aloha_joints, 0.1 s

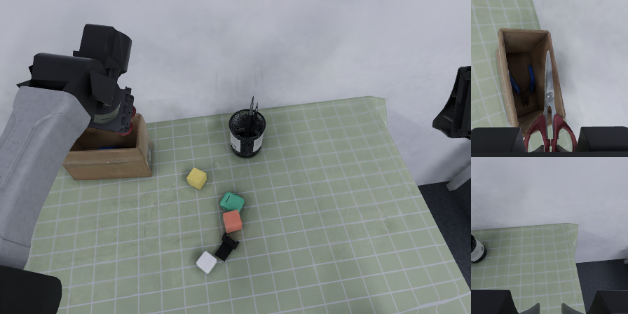R joints -19 76 85 -51 -10 -8, 333 -385 296, 75 -6 -66, -10 -100 -2, 26. L joints -20 124 130 -69 -27 -92, 501 160 218, 53 29 -80, 84 -27 46, 13. Camera 66 12 716, 53 -9 -85, -16 -99 0
[-0.345, 2.166, 2.269, -1.203, -0.470, -1.599, 0.18, -0.324, 1.332, 1.491, -0.887, -0.182, -0.138, 0.36]

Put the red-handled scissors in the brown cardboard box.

[-0.305, 2.208, 2.357, -1.259, -0.444, -1.630, 0.00, -0.324, 1.332, 1.491, -0.887, -0.182, -0.138, 0.35]
